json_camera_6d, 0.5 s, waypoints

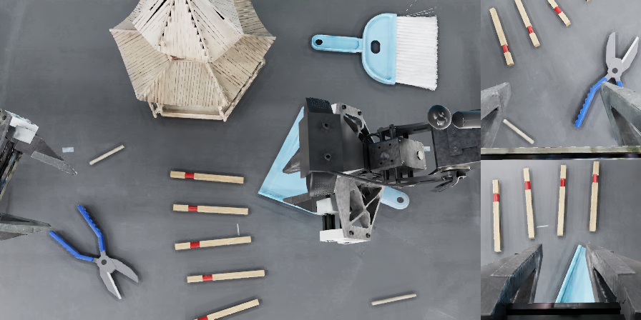R 62 30 666, -67 21 71, 0 -96 27, 31. L -227 46 668, 71 34 62, -42 91 -1, 68. Camera 809, -1 -27 -96
{"right": {"position": [0.062, 0.030, 0.666], "rotation": [-0.744, -0.181, -0.643, -0.004, -0.962, 0.274], "gripper": 0.031}, "left": {"position": [-0.227, 0.046, 0.668], "rotation": [0.564, 0.257, -0.785, -0.424, 0.906, -0.008], "gripper": 0.068}}

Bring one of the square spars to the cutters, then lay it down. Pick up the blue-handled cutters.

{"right": {"position": [-0.017, 0.064, 0.766], "rotation": [-0.914, -0.146, -0.379, 0.040, -0.961, 0.272], "gripper": 0.031}, "left": {"position": [-0.250, 0.087, 0.756], "rotation": [0.670, 0.534, -0.516, -0.702, 0.682, -0.205], "gripper": 0.068}}
